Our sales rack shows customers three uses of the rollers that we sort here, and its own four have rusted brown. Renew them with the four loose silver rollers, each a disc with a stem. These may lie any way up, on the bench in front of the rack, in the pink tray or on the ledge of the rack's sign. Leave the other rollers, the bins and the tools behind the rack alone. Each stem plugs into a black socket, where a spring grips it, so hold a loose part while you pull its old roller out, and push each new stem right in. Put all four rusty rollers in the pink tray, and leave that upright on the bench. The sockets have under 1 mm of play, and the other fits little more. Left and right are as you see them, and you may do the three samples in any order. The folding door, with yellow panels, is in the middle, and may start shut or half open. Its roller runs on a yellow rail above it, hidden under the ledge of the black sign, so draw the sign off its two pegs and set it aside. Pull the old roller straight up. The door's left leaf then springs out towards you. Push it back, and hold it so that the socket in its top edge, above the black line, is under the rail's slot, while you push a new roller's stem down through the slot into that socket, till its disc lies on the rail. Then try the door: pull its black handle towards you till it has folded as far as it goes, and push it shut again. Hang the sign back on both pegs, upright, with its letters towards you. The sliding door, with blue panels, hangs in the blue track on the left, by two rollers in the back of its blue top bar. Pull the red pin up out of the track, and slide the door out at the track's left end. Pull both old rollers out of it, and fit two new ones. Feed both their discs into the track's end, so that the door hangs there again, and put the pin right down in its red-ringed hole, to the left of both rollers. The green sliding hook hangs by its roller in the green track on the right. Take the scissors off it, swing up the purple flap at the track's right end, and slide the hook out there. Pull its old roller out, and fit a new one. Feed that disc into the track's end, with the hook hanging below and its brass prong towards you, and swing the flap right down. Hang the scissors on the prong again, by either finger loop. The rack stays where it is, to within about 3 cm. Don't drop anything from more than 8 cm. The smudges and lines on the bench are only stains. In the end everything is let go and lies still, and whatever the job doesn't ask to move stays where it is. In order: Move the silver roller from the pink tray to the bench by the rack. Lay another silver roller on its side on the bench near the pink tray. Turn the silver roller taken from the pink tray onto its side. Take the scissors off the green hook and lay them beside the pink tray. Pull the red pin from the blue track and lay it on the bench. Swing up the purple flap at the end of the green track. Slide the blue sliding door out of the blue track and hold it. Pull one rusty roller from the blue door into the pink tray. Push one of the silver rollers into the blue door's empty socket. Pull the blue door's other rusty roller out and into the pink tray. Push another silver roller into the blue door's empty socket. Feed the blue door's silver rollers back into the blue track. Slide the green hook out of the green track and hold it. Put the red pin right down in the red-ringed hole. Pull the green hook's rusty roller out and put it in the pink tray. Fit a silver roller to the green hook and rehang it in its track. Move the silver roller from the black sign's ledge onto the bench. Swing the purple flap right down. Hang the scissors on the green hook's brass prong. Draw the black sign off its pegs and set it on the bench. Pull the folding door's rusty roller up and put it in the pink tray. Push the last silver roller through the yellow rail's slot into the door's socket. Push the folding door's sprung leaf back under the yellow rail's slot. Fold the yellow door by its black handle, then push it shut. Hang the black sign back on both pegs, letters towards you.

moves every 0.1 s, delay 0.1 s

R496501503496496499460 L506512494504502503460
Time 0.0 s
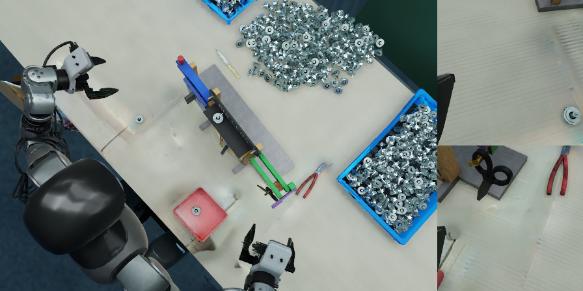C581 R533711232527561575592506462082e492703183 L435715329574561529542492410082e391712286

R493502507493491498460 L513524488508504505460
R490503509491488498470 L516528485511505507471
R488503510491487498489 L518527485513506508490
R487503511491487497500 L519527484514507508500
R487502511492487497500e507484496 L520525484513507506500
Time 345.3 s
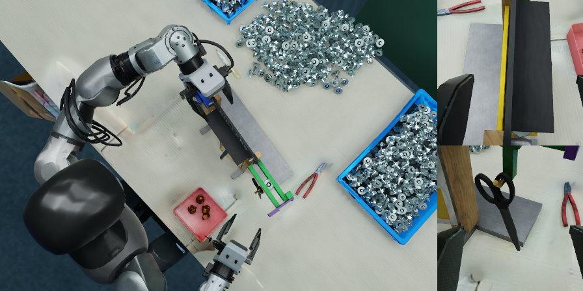C581 R519714238549530582586500449060e484670168 L502688298545562436418499443060e441670307

L483498504
L482498507
L486499504
L489499502
L491499502e490495502
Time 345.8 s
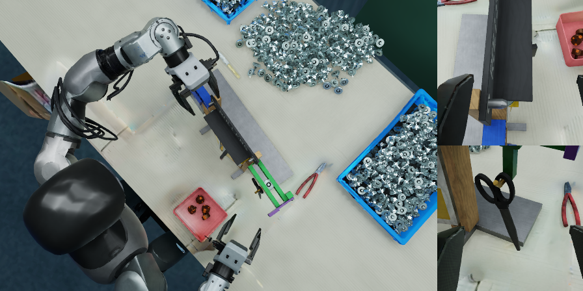C581 R519714238549530582586500449060e484670168 L495687301544562435418499443060e435670309

L492499501e491494501
L494501501
L494502501
L495500501
L494500502
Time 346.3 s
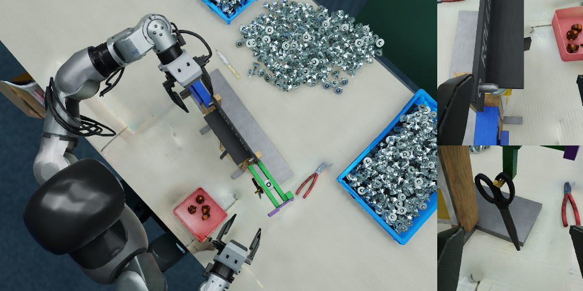C581 R519714238549530582586500449060e484670168 L492687303544562435418499443060e432668310

L496500500
L498500499
hold
hold
hold
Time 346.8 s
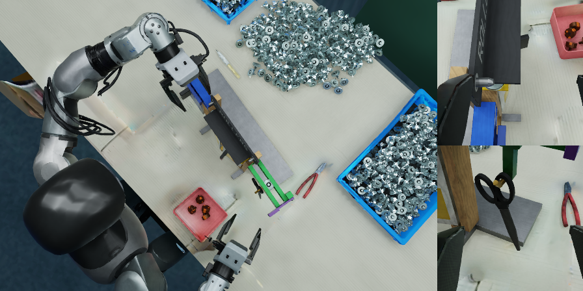C581 R519714238549530582586500449060e484670168 L491687303544562435417499444060e431668310

hold
hold
hold
hold
hold
hold
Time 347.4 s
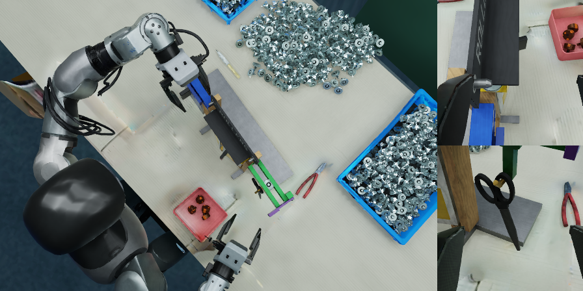C581 R519714238549530582586500449060e484670168 L491687302543561434417498444060e431669310

hold
hold
hold
hold
hold
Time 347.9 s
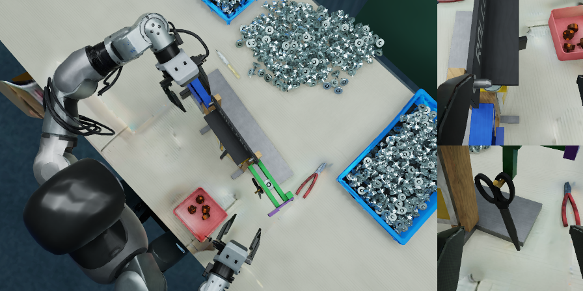C581 R519714238549530582586500449060e484670168 L491687302543561434417498444060e431669310

done
